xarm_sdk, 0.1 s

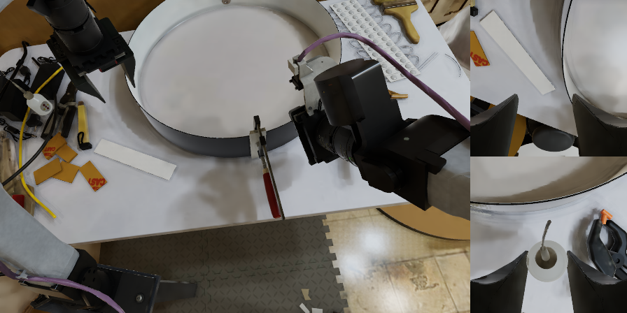R 327 -56 94, 62 33 -71, 56 -82 11, 41. L 348 327 166, 11 18 -98, 71 -70 -5, 59. Camera 58 5 560, 41 16 -90, 18 -98 -9
right.set_servo_cartesian([327.4, -55.9, 94.0, 171.4, -43.7, 40.2])
right.set_gripper_position(397)
left.set_servo_cartesian([348.2, 326.7, 165.5, -176.9, -12.0, 44.7])
left.set_gripper_position(573)

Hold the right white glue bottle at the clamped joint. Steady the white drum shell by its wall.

right.set_servo_cartesian([322.2, -73.1, 87.6, 172.5, -52.9, 29.4])
right.set_gripper_position(0)
left.set_servo_cartesian([347.1, 320.8, 175.6, -179.5, -11.3, 47.1])
left.set_gripper_position(582)
